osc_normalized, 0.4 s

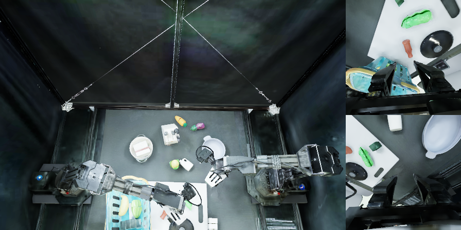R 9 -200 128, -1 -1 -100, 69 -72 0, 47. L -123 36 99, 1 18 -98, -80 -59 -12, 48. Camera -217 43 1210, 45 -4 -89, 0 -100 4

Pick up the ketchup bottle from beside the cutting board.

[0.053, -0.079, 0.024, 0.013, -0.001, -0.018, -0.66, -0.058, 0.025, -0.177, 0.121, 0.066, 0.005, -0.64]
